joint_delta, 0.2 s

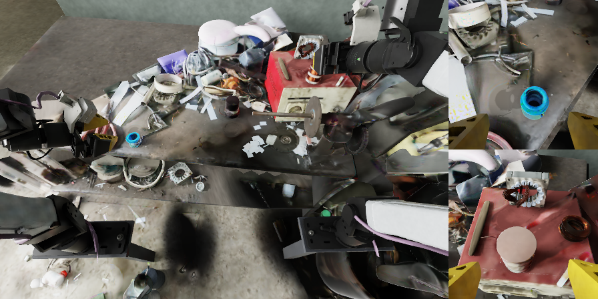R joints 1 67 54 -23 -4 -4, 362 -291 228, 80 9 -59, 12 -99 1, 70. L joints 28 79 33 -31 57 76, 257 288 87, 49 -69 -53, -82 -58 -1, 64. Camera -86 -7 547, 52 -2 -85, -2 -100 1

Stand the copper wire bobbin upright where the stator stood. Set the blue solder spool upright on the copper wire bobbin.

R502488504514489501501 L501503497493514505499
